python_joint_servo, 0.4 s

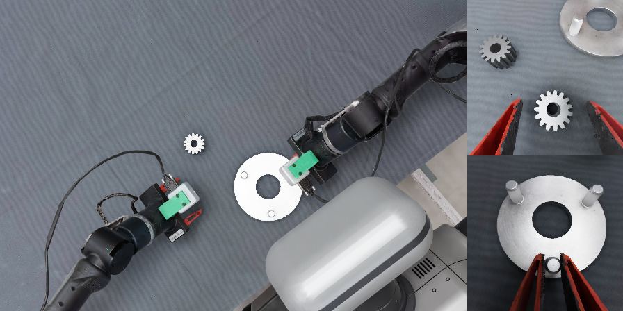R joints -2 134 -43 -49 -51 4, 232 -61 26, 3 65 -76, 100 -1 2, 14. L joints -9 127 -59 13 41 30, 318 140 37, -1 -64 -77, -100 3 0, 66. Camera 265 63 1344, 5 -4 -100, -62 -79 0
right.servo_j([-0.034, 2.344, -0.748, -0.849, -0.890, 0.070])
right.gripper.move(0.014)
left.servo_j([-0.161, 2.213, -1.023, 0.228, 0.720, 0.524])
left.gripper.move(0.066)

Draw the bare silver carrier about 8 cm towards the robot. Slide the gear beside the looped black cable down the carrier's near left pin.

right.servo_j([-0.038, 2.342, -0.746, -0.851, -0.892, 0.071])
right.gripper.move(0.000)
left.servo_j([-0.120, 2.236, -1.072, 0.238, 0.698, 0.560])
left.gripper.move(0.028)
